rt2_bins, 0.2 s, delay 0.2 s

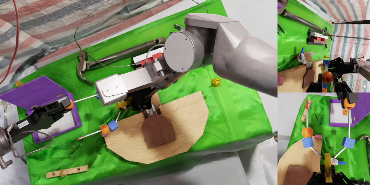R 387 25 137, -7 69 -72, 99 11 0, 11. L 416 163 206, 30 -82 -50, 16 -47 87, 22. Camera 278 -105 713, 21 16 -96, -29 -93 -22

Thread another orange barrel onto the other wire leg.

0 128 128 128 128 128 128 255 129 124 126 128 128 128 255
